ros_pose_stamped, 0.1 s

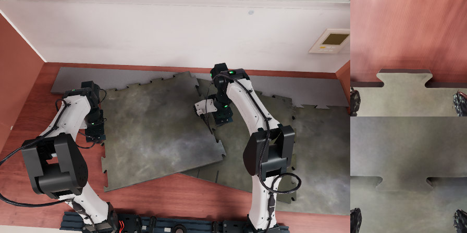R 419 -126 105, -2 4 -100, 95 31 -1, 83. L 328 358 88, -8 20 -98, 95 30 -2, 83. Camera 43 17 832, 45 3 -89, 6 -100 -1
right_pose: {position: {x: 0.4194, y: -0.1257, z: 0.1049}, orientation: {x: -0.589, y: -0.808, z: -0.011, w: 0.022}}
right_gripper: {position: 0.0833}
left_pose: {position: {x: 0.3281, y: 0.3582, z: 0.0882}, orientation: {x: -0.588, y: -0.801, z: -0.058, w: 0.093}}
left_gripper: {position: 0.0832}

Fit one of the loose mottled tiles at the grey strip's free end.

right_pose: {position: {x: 0.4128, y: -0.1246, z: 0.0770}, orientation: {x: -0.589, y: -0.807, z: 0.000, w: 0.030}}
right_gripper: {position: 0.0827}
left_pose: {position: {x: 0.3210, y: 0.3577, z: 0.0608}, orientation: {x: -0.592, y: -0.798, z: -0.051, w: 0.099}}
left_gripper: {position: 0.0825}
